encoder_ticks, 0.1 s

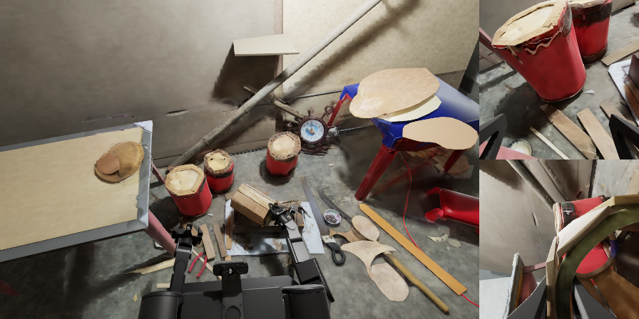R joints -15 19 15 -68 -116 5 24, 547 -203 264, 87 49 -7, -10 4 -99, 20. L joints -4 -12 -5 104 -5 -3 -32, 441 231 290, 92 0 -39, -12 -95 -29, 99. Camera -94 -33 1430, 65 -1 -76, -5 -100 -3
1881,2270,2216,1277,733,2109,2318,20,2001,1916,1995,3233,1988,2012,1682,99

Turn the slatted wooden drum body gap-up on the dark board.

1885,2295,2187,1211,651,2001,2329,0,2001,1916,1995,3233,1988,2012,1682,99
